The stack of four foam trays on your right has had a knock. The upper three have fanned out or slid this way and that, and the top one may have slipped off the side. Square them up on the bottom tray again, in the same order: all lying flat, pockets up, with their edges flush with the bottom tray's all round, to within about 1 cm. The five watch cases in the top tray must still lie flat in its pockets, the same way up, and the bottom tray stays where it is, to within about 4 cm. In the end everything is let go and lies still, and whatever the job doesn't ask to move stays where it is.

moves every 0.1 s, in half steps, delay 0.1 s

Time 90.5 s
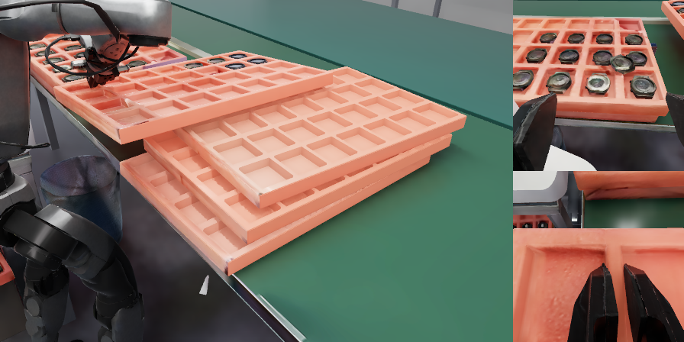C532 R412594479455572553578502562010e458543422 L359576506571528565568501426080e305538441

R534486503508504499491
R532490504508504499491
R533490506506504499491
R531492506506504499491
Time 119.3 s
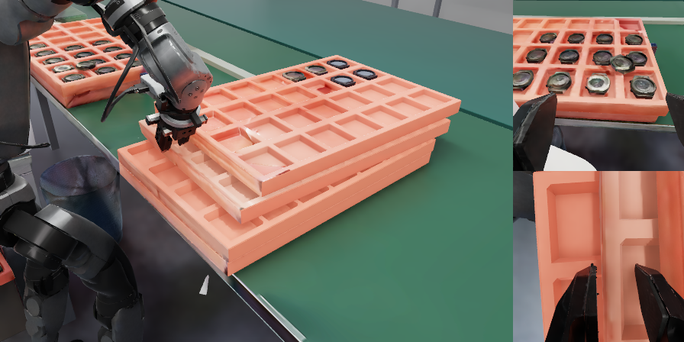C532 R462598419473586543581496558026e448524399 L359576506571528565568501426080e305538441

R496502495
R497502497
hold
hold
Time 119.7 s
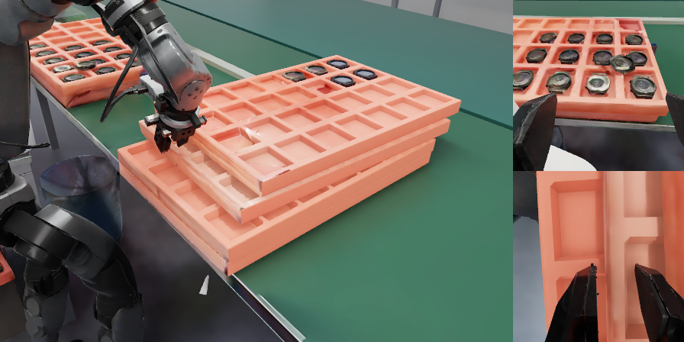C532 R461598418473586543581497558026e448524399 L359576506571528565568501426080e305538441

R500500500500500500480
R500500500500500500480
R499500498500500500490
R497500499499500503493
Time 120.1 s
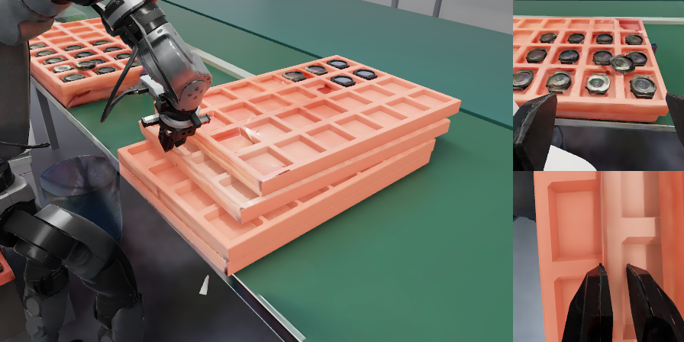C532 R462598418474586543581496558014e448524399 L359576506571528565568501426080e305538441

R497500499499500503493
R497500499498500501493
hold
hold
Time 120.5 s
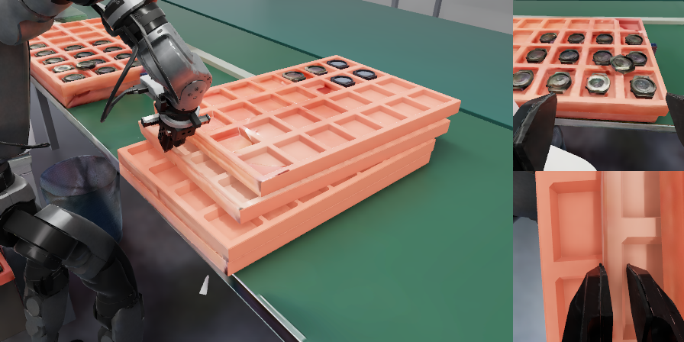C532 R461598418473586543581496558014e448524399 L359576506571528565568501426080e305538441

R495498489500498500490
R491498478
R491498480
R491498480502498499490
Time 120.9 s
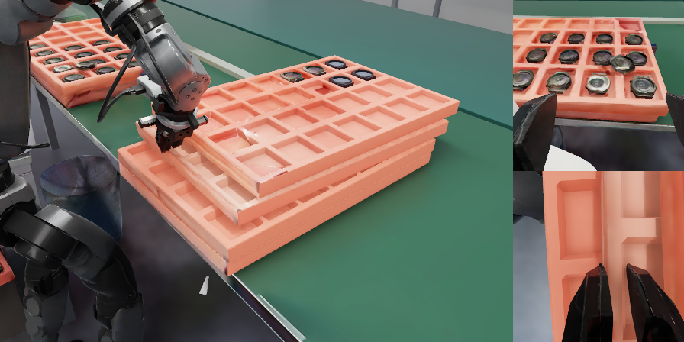C532 R460598417473586543581497559014e448524399 L359576506571528565568501426080e305538441

R491498480502496499490
R491498480
R490498482
R490498482
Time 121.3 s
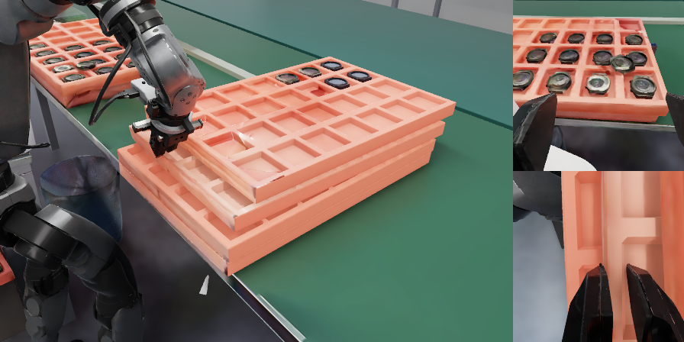C532 R458598413471586542580497560014e448525398 L359576506571528565568501426080e305538441

R490498482499498498490
R494498485
R496498486
R496498485499498498490
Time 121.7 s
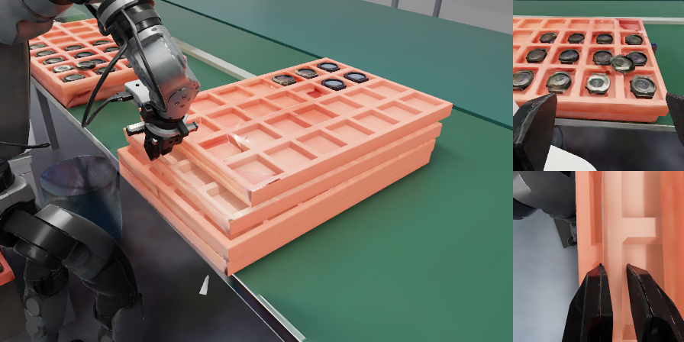C532 R457598411471586542579497561014e448525398 L359576506571528565568501426080e305538441

R496498485
R496498486
R497498488
R497498488
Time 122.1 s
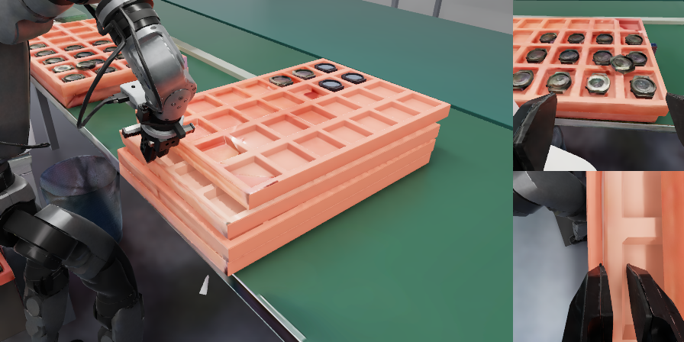C532 R456598409471586541579497562014e448525398 L359576506571528565568501426080e305538441

R499500492502500499490
R499500492
R499498492
R498498490
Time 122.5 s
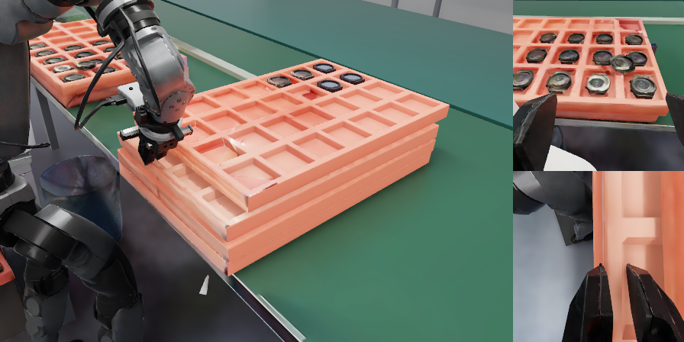C532 R455598407471586541578497562014e448526398 L359576506571528565568501426080e305538441

R497498488500500500490
R496498491
R495498489499498498490
R495498489
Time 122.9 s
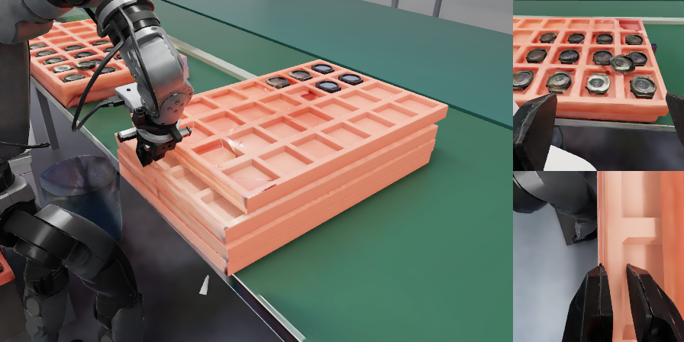C532 R455598406470586541578497563014e449526398 L359576506571528565568501426080e305538441

R496498491
R499498494
R500498496
R500498496
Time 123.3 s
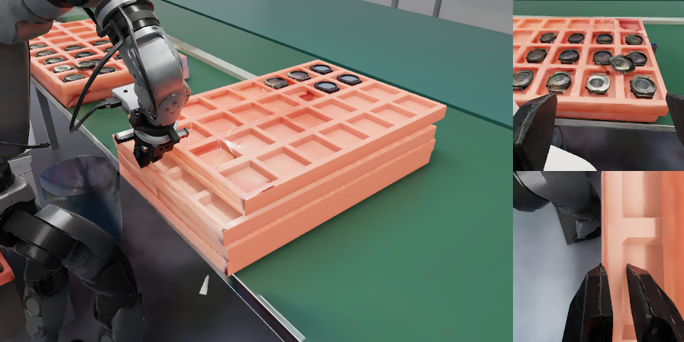C532 R454598405470586541577496563014e449526398 L359576506571528565568501426080e305538441

R500498496
R501498497
hold
hold
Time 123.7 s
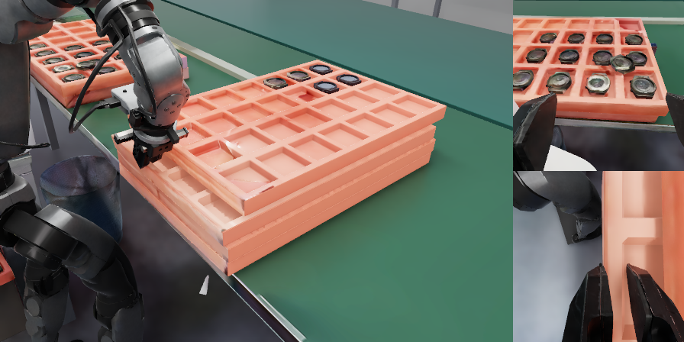C532 R454598405470586541577497563014e449526398 L359576506571528565568501426080e305538441

hold
R502500499500502500514
R502500499500502500514
R502496499500500500511
R501492502
R502482499
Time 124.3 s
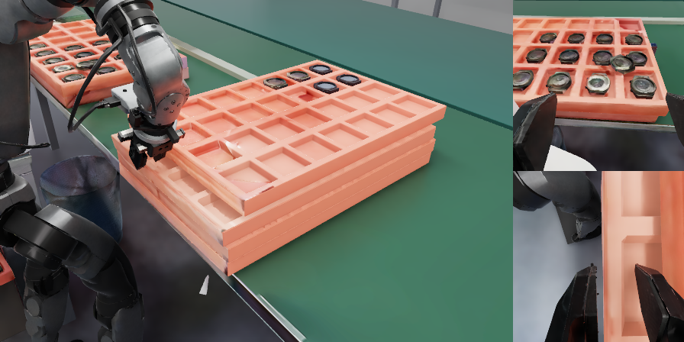C532 R454597405471586541577496563026e448526398 L359576506571528565568501426080e305538441

R504474498
R504476498
R510478498496502495500
R515480496492500492500
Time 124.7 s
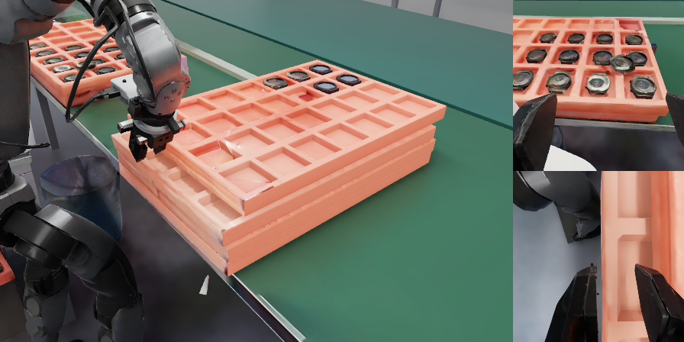C532 R455593404471587540577496563026e447523398 L359576506571528565568501426080e305538441

R519478494488500492500
R520480496491500493500
R520480496491502493500
R522486495491502493500
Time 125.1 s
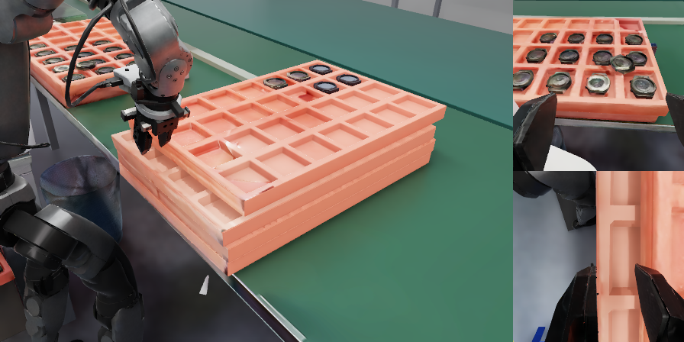C532 R458588402476591533577497564026e446519400 L359576506571528565568501426080e305538441

R525488493491500493500
R528492494491500493500
R530492494491500493500
R528492494492500492500
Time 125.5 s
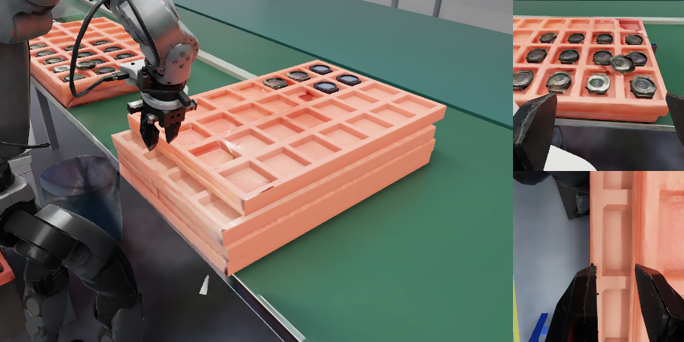C532 R462587400479594527577499564026e445517400 L359576506571528565568501426080e305538441

R525492493492500492500
R524494494493500494500
R522496495493500494500
R521500498495500493500
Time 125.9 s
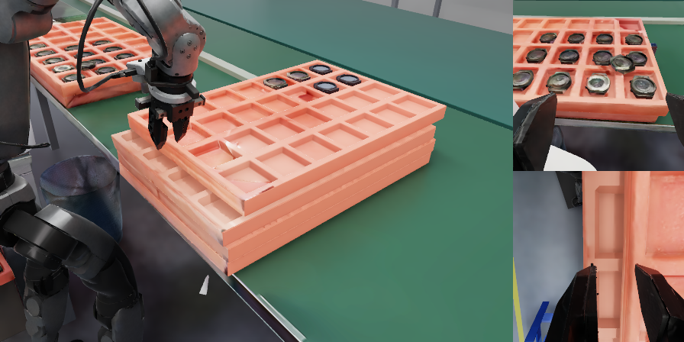C532 R466585399482596523577499564026e445517401 L359576506571528565568501426080e305538441

R518502497496500495500
R517500495496500495500
R515500496
R515502500497502497500
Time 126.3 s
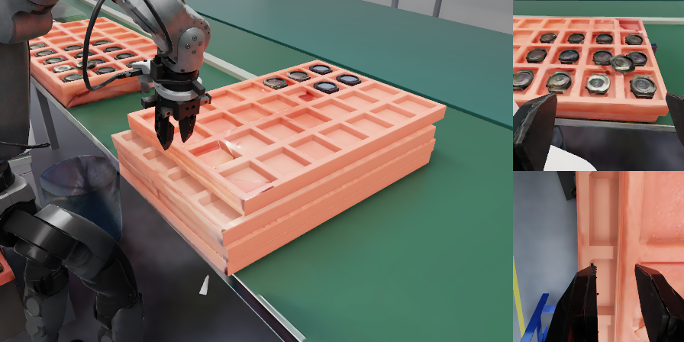C532 R468585398484597520577499564026e445517401 L359576506571528565568501426080e305538441

R513504501
R513504501497500497500
R513502501
R513504501498500496500
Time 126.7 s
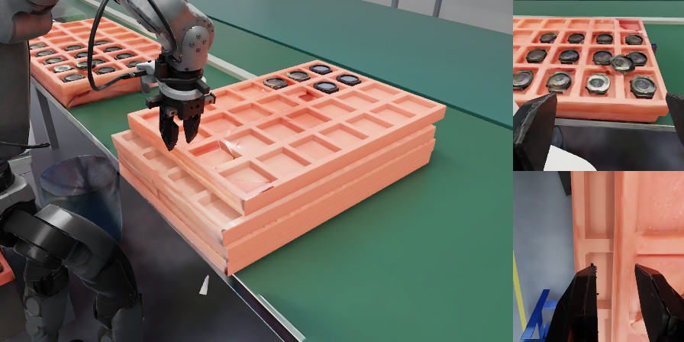C532 R470585397485597518577500564026e445517401 L359576506571528565568501426080e305538441

R513506501
R512506502
R511508500
R513506501499500498500
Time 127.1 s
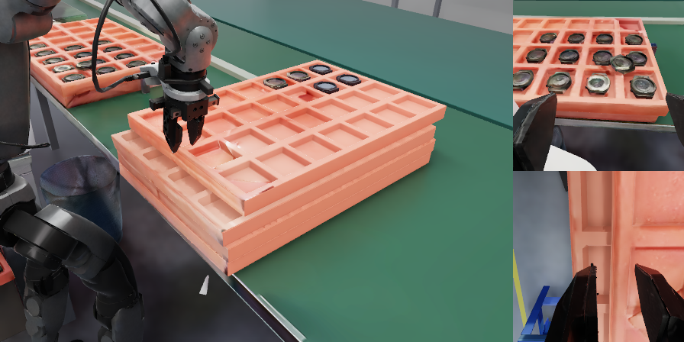C532 R471586396486598516577500564026e446518400 L359576506571528565568501426080e305538441

R513506501
R511504504
R507504506
R505502507
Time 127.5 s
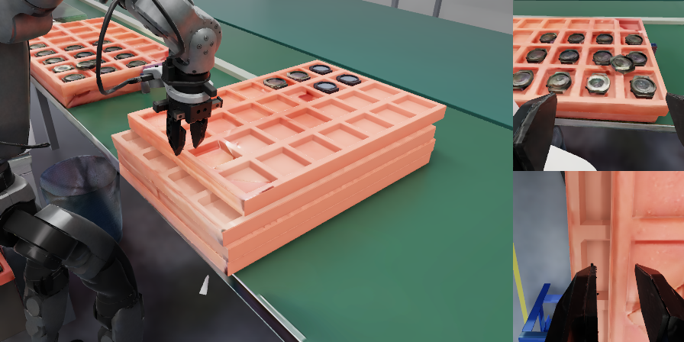C532 R472586396487598515577501564026e446519400 L359576506571528565568501426080e305538441

R505502507
R505502507
R505502507
R502502504
hold
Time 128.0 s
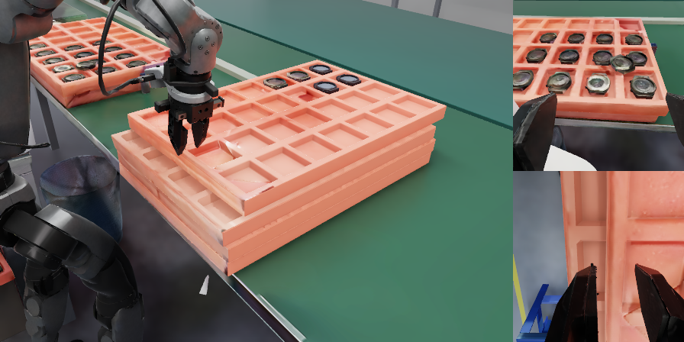C532 R473586396487598516577500564026e446519400 L359576506571528565568501426080e305538441

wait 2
R500504500
R500508500
R500510500
R501510497
R499510498
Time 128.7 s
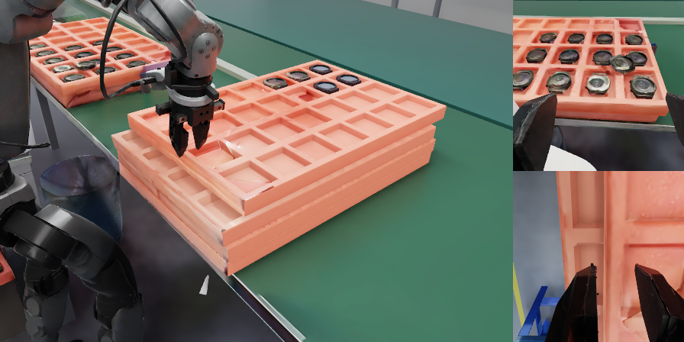C532 R473588397487598517577499564026e446520400 L359576506571528565568501426080e305538441

R499508498
R499506498
R497508499
R499510498
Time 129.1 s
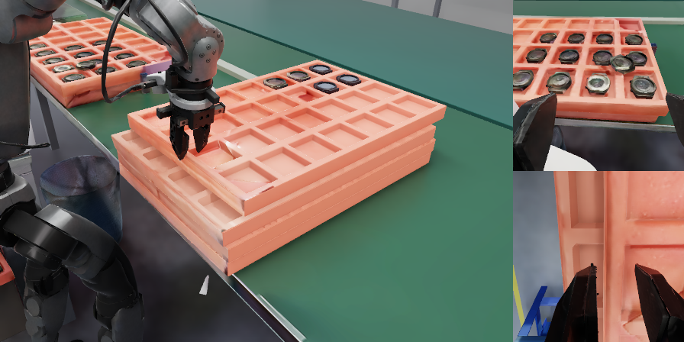C532 R473589397487598517577499564026e447520400 L359576506571528565568501426080e305538441

R497512499
R497512499
R499508498
R497504499
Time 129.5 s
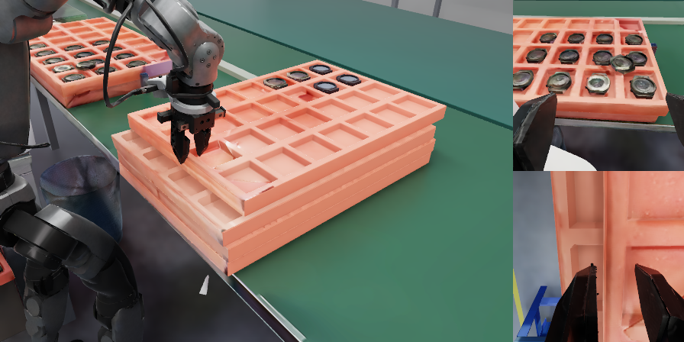C532 R473590397487598516577499564026e447521399 L359576506571528565568501426080e305538441

hold
hold
hold
R499500498498500501480
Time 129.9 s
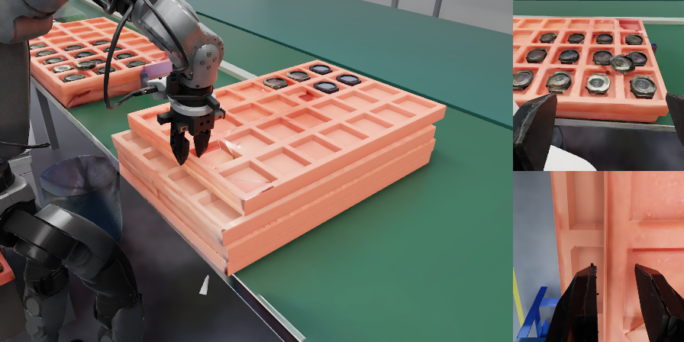C532 R473591397487598516577500564026e447521399 L359576506571528565568501426080e305538441

R499500498500500500480
R500500500500500500490
R500500500500500500494
R497500499500500500493
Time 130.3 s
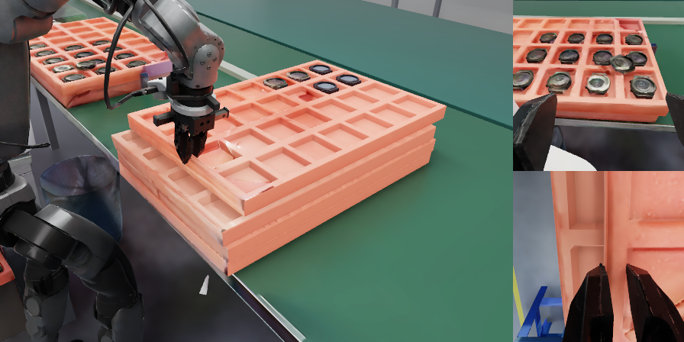C532 R473591397487598516577500564014e447521399 L359576506571528565568501426080e305538441

R500500500500500500493
hold
hold
R495498493
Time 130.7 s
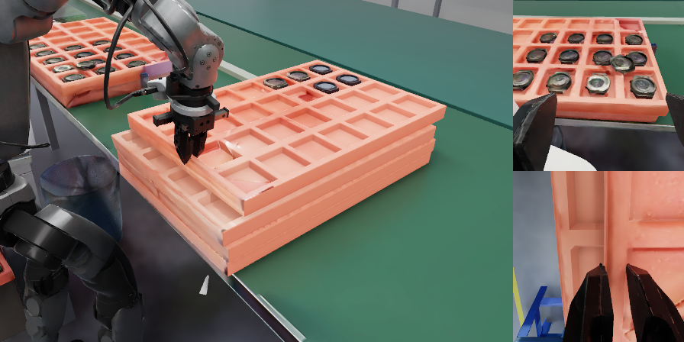C532 R473591397487598516577500564014e447521399 L359576506571528565568501426080e305538441

R492498486
R488498483
R491498484
R491498484
